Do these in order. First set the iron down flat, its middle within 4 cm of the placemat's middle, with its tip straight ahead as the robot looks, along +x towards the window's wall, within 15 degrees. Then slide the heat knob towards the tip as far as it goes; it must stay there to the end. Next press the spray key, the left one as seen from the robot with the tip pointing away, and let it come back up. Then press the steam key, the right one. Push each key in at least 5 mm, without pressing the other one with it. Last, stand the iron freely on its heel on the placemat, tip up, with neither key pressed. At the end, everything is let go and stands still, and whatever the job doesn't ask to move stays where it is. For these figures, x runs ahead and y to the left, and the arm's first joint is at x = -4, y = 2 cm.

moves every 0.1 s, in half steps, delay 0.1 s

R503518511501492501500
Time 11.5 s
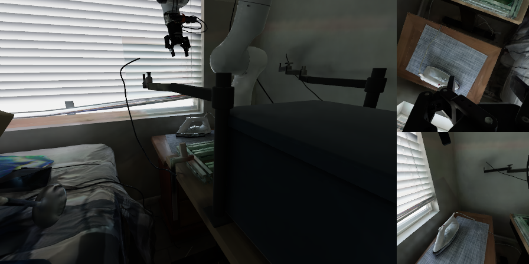C518 R477491535519597483426503432087e540414455

R508536524501486501500
R515564543503474503500
R522586560503466503500
R530610575503458505500
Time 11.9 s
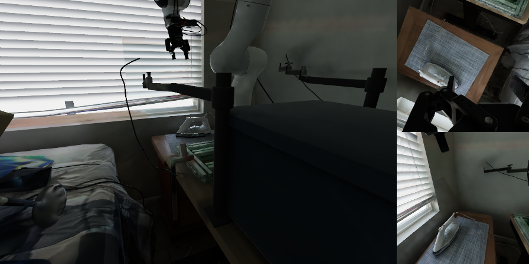C518 R478497539519597486433502426087e539413457

R534624585503450505500
R538640593502444507500
R538648598502440507500
R540654603503436508500
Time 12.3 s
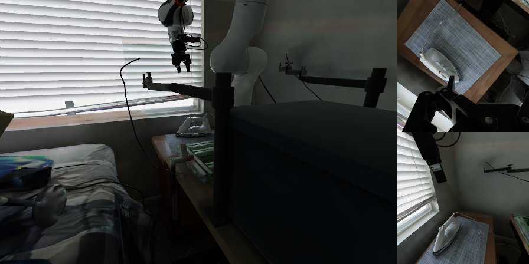C518 R482517552518598492454502411087e536414465

R540658605502434510500
R540658605500434508500
R538656607500434508500
R535650604499438507500
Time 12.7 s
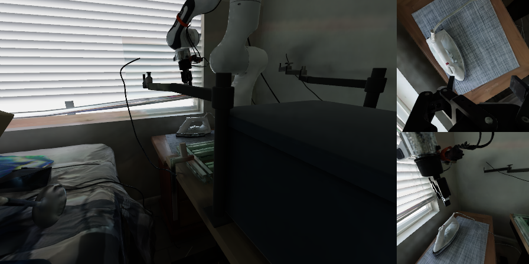C518 R488541567514599499486501401087e531416478

R532644602499440507500
R526628593499446507500
R521614591500450506500
R516590581499458504500
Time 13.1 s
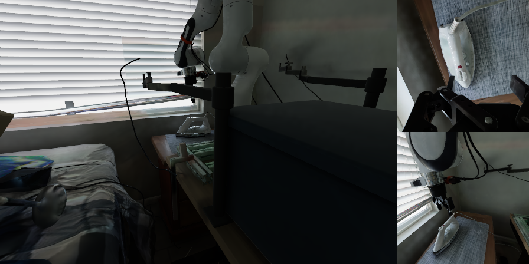C518 R493562578510600501513499401087e526422494

R511574572500466503500
R506544554501476501500
R499520537501486501500
R497504524501492501500
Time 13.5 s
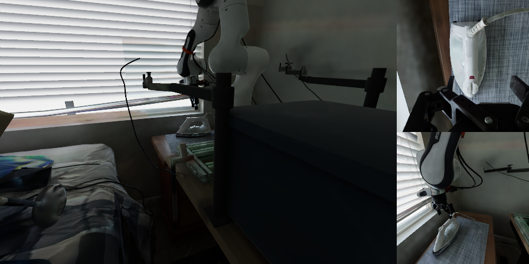C518 R495572585509600501526499403087e523428503

R497494519503494500500
R497494516
R499494513
R499496510
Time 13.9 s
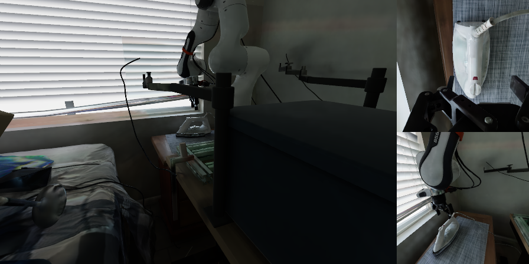C518 R494571586509600502527499404087e523429504

R500498506
hold
hold
hold
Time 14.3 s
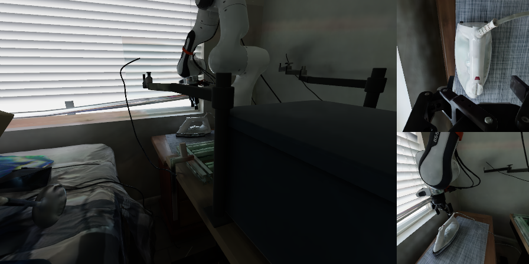C518 R495571587509600502528500404087e523429504

hold
hold
R500532500499500501483
R503562500499500501483
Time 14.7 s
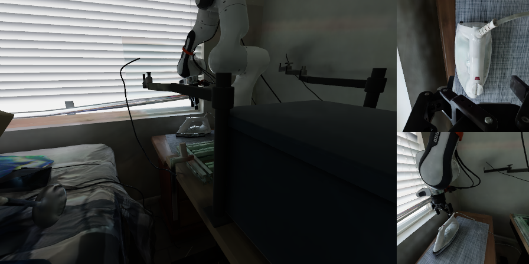C518 R495571587509600502528500404086e523429505

R504586501500500500486
R506598503500500500495
R504588504
R506572508
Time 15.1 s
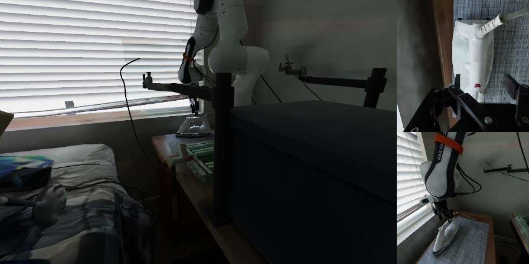C518 R495584586508600501530499405070e521434511

R506556511
R508544512
R506526511504504498500
R505514510504506498500
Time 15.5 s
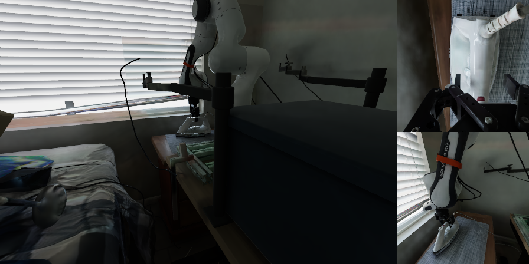C518 R495591586507600501530499405070e520439516

R506504508503506497500
R505498507
R506496505
R507496504
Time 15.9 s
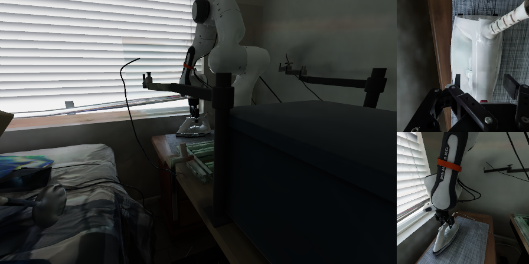C518 R495593587507600502529500404070e520440517

R506498503
hold
hold
R497498497
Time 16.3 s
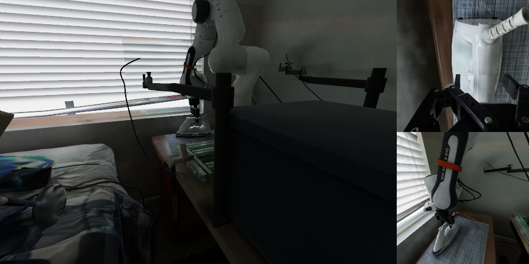C518 R496593588508600502528500404070e519440517

hold
hold
hold
hold
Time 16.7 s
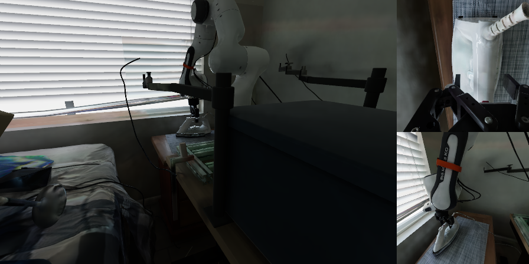C518 R496593588509600503528500404070e519440516

hold
hold
hold
R501500499499500501460
R501498499499498501460
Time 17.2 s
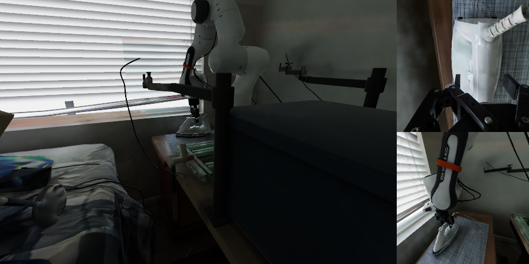C518 R496593587509600502528500404069e519440516

R500498500499498501460
R500498500499498501460
R500498500499498501460
R500498500500498503460
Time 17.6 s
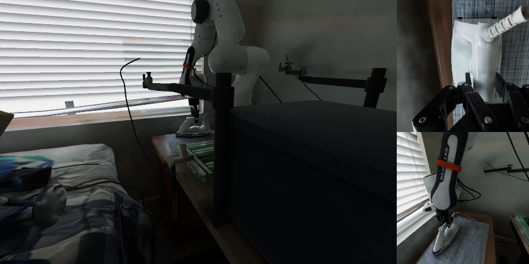C518 R496593587509600502528499404036e519440516

R499500499500500503465
R499500499500500503465
R499498499501500501465
hold
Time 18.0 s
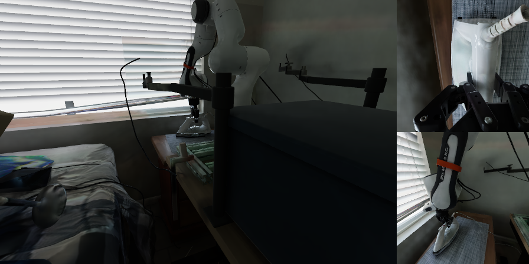C518 R496593587509600502528499404036e519440516

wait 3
R500480497
R500462497501504501490
R501450493501508501490
R501438493501510501490
R503438484500524500490
R507440474500538500490
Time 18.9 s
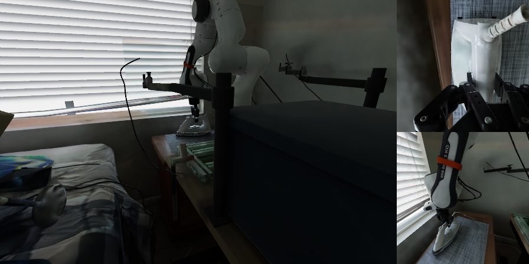C518 R496590587508600502525500403036e520438515

R515448457500560500490
R518454444501578499490
R522460434500590497490
R523460429500598497490
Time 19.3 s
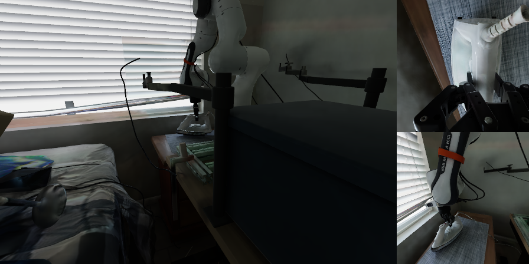C518 R499588580507600498492499400036e520435511

R522462431500600497490
R520464432501600496490
R520468432501604496490
R522474431503608497490
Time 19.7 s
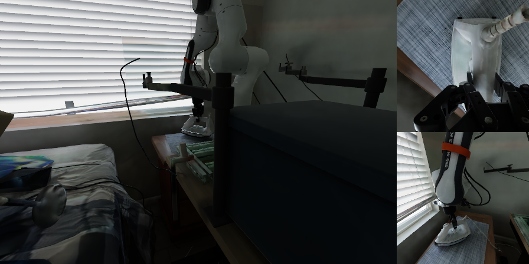C518 R503588570507600494445498416036e520432507

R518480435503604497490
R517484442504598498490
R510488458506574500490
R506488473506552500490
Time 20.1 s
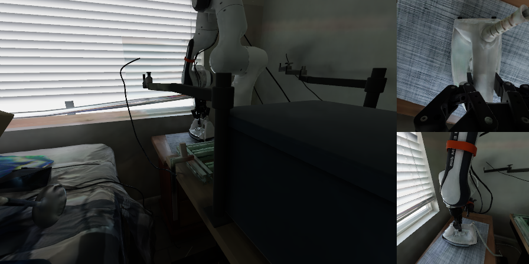C518 R506590560504599490413499451036e520430504

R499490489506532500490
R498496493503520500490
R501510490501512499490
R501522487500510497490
